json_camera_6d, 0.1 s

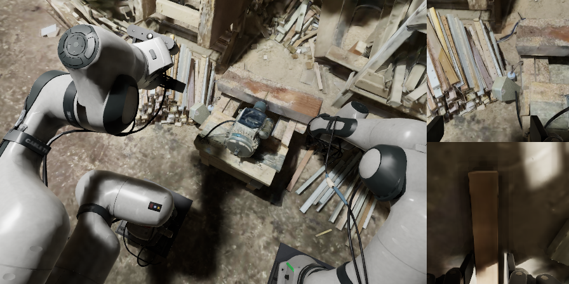R 496 42 1129, -13 49 86, 82 54 -18, 39. L -141 -181 677, 18 -11 98, 92 38 -13, 89. Camera 1093, 0 -32 -95
{"right": {"position": [0.496, 0.042, 1.129], "rotation": [0.557, -0.686, 0.468, 0.821, 0.541, -0.183], "gripper": 0.039}, "left": {"position": [-0.141, -0.181, 0.677], "rotation": [0.359, -0.917, -0.171, 0.916, 0.382, -0.125], "gripper": 0.089}}

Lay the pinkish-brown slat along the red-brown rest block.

{"right": {"position": [0.494, 0.042, 1.124], "rotation": [0.556, -0.683, 0.474, 0.821, 0.540, -0.185], "gripper": 0.000}, "left": {"position": [-0.141, -0.181, 0.677], "rotation": [0.359, -0.917, -0.172, 0.916, 0.382, -0.125], "gripper": 0.089}}
